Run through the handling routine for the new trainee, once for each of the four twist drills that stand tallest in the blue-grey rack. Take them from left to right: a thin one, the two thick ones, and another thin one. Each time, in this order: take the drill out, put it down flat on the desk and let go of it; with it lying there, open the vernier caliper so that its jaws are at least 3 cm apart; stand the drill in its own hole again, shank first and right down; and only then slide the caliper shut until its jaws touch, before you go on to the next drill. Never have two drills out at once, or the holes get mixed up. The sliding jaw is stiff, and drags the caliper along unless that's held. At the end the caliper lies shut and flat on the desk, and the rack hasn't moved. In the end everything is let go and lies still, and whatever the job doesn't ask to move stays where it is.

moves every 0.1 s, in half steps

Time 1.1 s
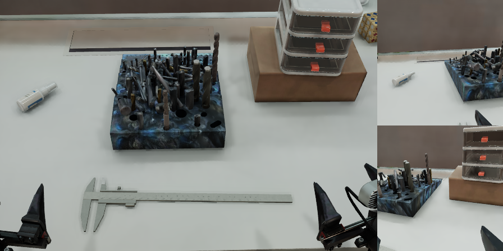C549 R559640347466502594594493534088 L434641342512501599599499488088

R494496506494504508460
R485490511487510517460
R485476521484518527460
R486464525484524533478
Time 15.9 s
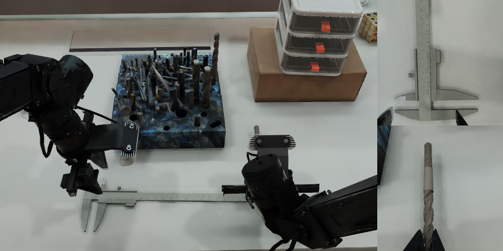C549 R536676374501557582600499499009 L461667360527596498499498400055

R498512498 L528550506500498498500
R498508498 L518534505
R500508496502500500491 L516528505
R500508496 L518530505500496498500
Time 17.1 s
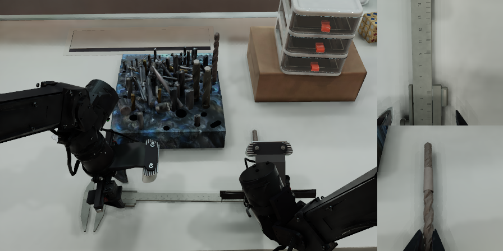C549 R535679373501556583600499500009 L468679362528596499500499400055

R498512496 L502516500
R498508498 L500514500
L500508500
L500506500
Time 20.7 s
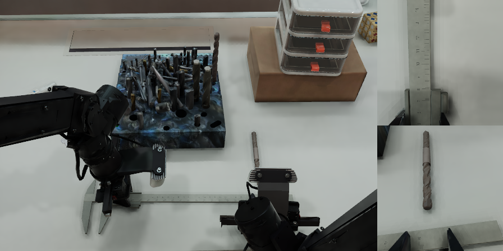C549 R535680362503551586600500497032 L471682360526597498502497400029

R501518490490496497500 L528490508
R499518490490496497500 L530490508
R499518490490494497500 L526490508
R499518490492494497500 L524494508502502494490
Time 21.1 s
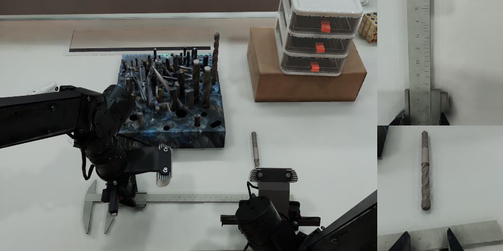C549 R536680362503551586600500497032 L473682360526597497502497400029

R499518490492494497500 L524498508502502494490
R497518490492494497500 L526500508502502494490
R497518490490494497500 L522498507502500494490
R497518490490494497500 L520498507502500494490
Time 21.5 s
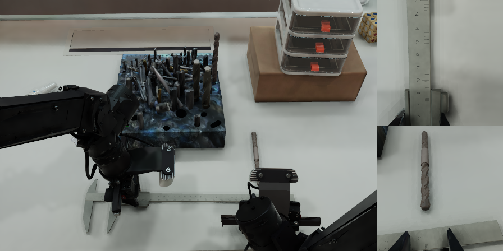C549 R536680362503551586600500496032 L474682361526597498501497400029

R497518490490494497500 L518498507
R497518490490494497500 L518498505
R497518490490494497500 L518498505
R497518490490494497500 L516498505
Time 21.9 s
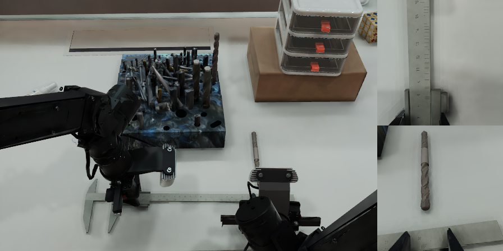C549 R536680362503551586600500496032 L475682361526597498501498400029

R497518490492494497500 L514498505
R497518490492494497500 L514498505
R497518490492494497500 L512498505
R497518490490494497500 L510498505
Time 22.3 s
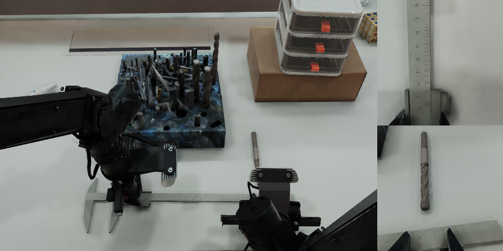C549 R536680362503551586600500496032 L475682361526597498501498400029

R497518490490494497500 L510498505
R497518490490494497500 L508498503
R497518490490494497500 L508498503
R497518490490494497500 L508498503
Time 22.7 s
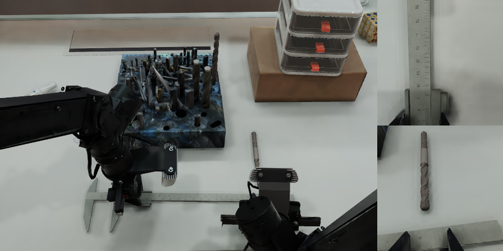C549 R536680362504551586600500496032 L476682361526596498501498400029

R497518488490494497500 L506498502
R497518488490494497500 L506498502
R497518490490494497500 L504498502
R497518490492494497500
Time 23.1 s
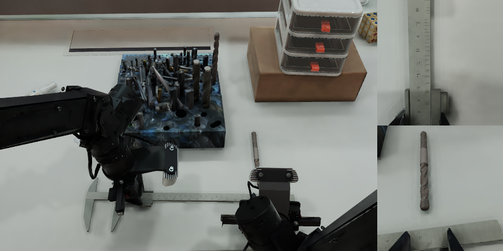C549 R536680362504551586600500496032 L476682361527596498501498400029

R497518490492492497500
R497518490492494497500
R495518490490494497500
R497518490490494497500
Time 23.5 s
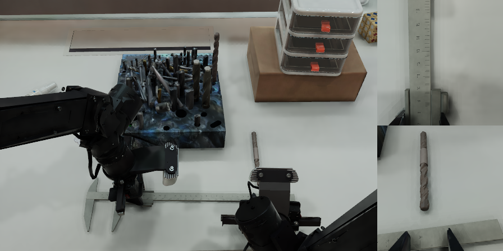C549 R536680362504551586600500496032 L477682361528596498501498400029

R499518490490494497500
R497518490492494497500
R497502492492492497500
R496486496492494497500
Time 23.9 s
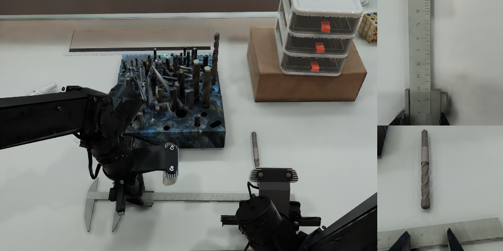C549 R535680361502553585600500498032 L477682361528596498501498400029

R497480510492496497500
R500474530
R501480552 L494500498
R498488562508502501500 L494500498
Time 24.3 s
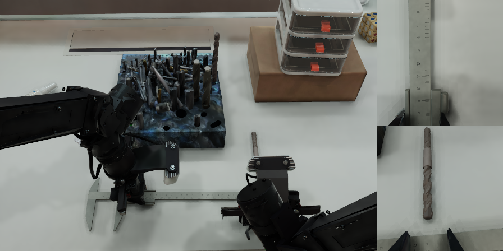C549 R535679364501558581600498500032 L477682362529596499502498400029

R497488546510502503500 L494500498
R495492540510500503500 L494500498
R497498540508502503500 L494500498
R498496532508502503500 L494500498
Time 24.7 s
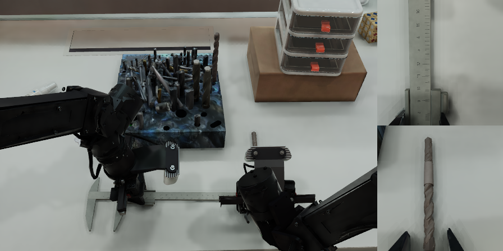C549 R535681371501557582600498500032 L477682362529596498502498400029

R501500516 L494500498
R501504508 L496502498
R502502504 L496500500
R504502502 L496502500
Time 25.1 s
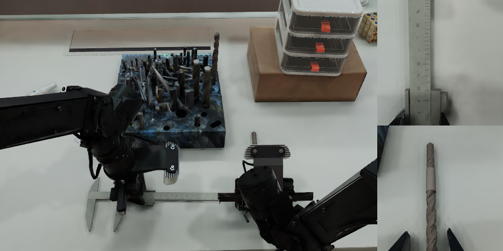C549 R534681373501555584600499500032 L477682362529596498501498400029

R504502502500502498467 L496502500
R504502500500502498467 L496502500
R508502501500502498481 L496502500
R508502501500502496491 L496500500
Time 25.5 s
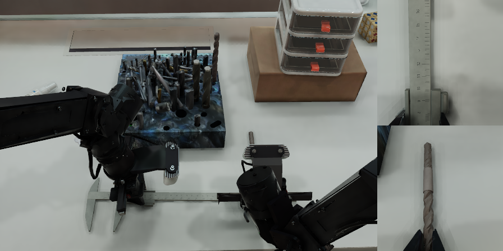C549 R534681373500555584600500500009 L477682361529596498501498400029

R508502501500502496491 L496502500
R508502501500502496491
R508494501
R508484501
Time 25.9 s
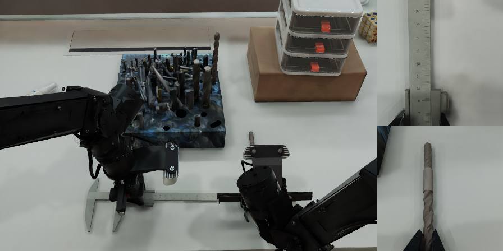C549 R534681373500555583600499500009 L477682361529596498501498400029

R508474501
R502462502
R495466508504502504491
R491470511508502506491
